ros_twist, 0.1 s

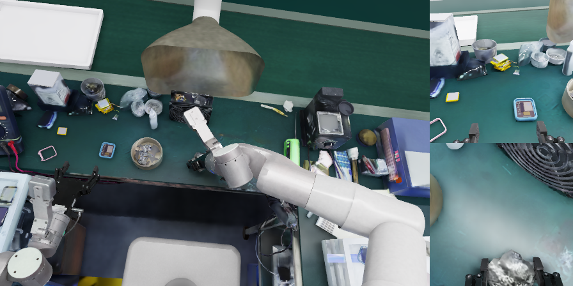R 427 -16 15, 35 26 -90, 58 -81 0, 54. L 348 297 69, 94 -7 -34, -7 -100 0, 70. Camera 148 15 847, 37 -8 -93, 6 -99 11

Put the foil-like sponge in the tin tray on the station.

right_twist: {linear: {x: 0.000, y: 0.005, z: 0.054}, angular: {x: 0.00, y: 0.00, z: 0.00}}
right_gripper: {position: 0.049}
left_twist: {linear: {x: 0.000, y: 0.000, z: 0.000}, angular: {x: 0.00, y: 0.00, z: 0.00}}
left_gripper: {position: 0.070}
